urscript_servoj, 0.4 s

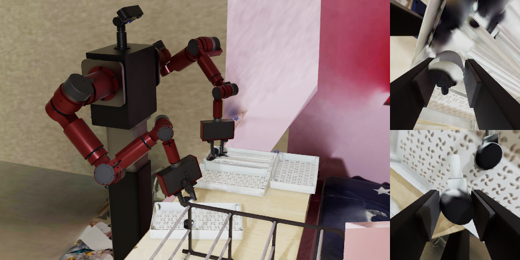R joints 135 -85 67 88 26 -111 -115, 442 -379 74, 24 15 -96, -56 -79 -26, 36. L joints -33 112 75 -72 -1 -47 31, 404 104 68, 1 -3 -100, 84 54 -1, 33. Camera 938 -1681 851, -32 88 -34, 94 34 0
servoj([2.3621, -1.4834, 1.1695, 1.5376, 0.4490, -1.9370, -1.9998]) # right
rq_move(137) # right
servoj([-0.5800, 1.9535, 1.3088, -1.2586, -0.0091, -0.8222, 0.5459]) # left
rq_move(148) # left

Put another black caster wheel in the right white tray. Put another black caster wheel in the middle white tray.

rq_move(155) # right
servoj([-0.4829, 1.9822, 1.1735, -1.0838, 0.1454, -0.8609, 0.1534]) # left
rq_move(169) # left
